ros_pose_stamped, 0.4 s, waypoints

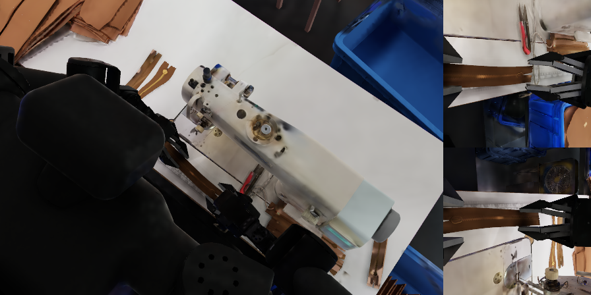R 168 -111 64, 15 77 -63, 99 -13 8, 35. L 182 24 61, -7 -69 -72, -100 10 0, 26. Camera 49 -217 1093, 21 16 -97, 62 -79 0
right_pose: {position: {x: 0.1683, y: -0.1114, z: 0.0642}, orientation: {x: -0.666, y: -0.607, z: -0.348, w: 0.257}}
right_gripper: {position: 0.0353}
left_pose: {position: {x: 0.1816, y: 0.0243, z: 0.0611}, orientation: {x: 0.624, y: -0.688, z: 0.248, w: 0.277}}
left_gripper: {position: 0.0263}

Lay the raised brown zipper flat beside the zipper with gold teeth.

right_pose: {position: {x: 0.1917, y: -0.1362, z: 0.0599}, orientation: {x: -0.774, y: -0.449, z: -0.399, w: 0.201}}
right_gripper: {position: 0.0394}
left_pose: {position: {x: 0.1919, y: 0.1485, z: 0.0573}, orientation: {x: 0.714, y: -0.589, z: 0.291, w: 0.241}}
left_gripper: {position: 0.0133}
